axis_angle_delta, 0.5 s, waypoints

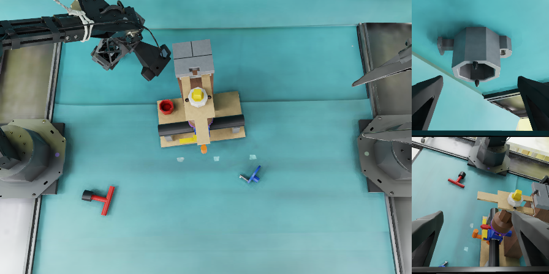R -19 -201 410, -10 94 -32, 96 18 21, 60. L 283 249 70, 26 42 -87, -85 53 0, 66. Camera -158 -3 784, 26 2 -96, 0 -100 -2

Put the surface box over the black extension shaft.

right position: 2.1 -2.8 -0.5; rotation: 0.49 0.72 -0.49 19.3; gripper: 6.0
left position: 1.2 0.5 -0.4; rotation: 0.98 -0.05 -0.21 1.2; gripper: 6.7
